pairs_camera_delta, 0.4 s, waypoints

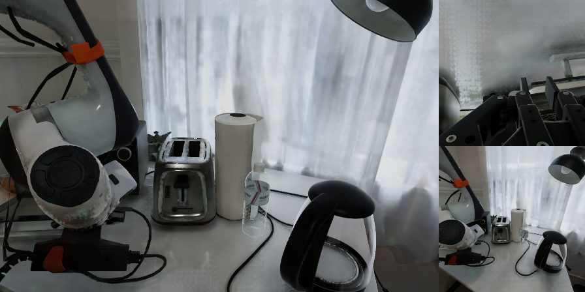R -286 171 588, -32 41 85, -95 -12 -30, 23. Camera 440, 4 -94 -33

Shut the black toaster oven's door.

position x=-19 y=+30 z=+41 rotation rx=+0.3 ry=-0.7 rz=+0.4 grip=-23
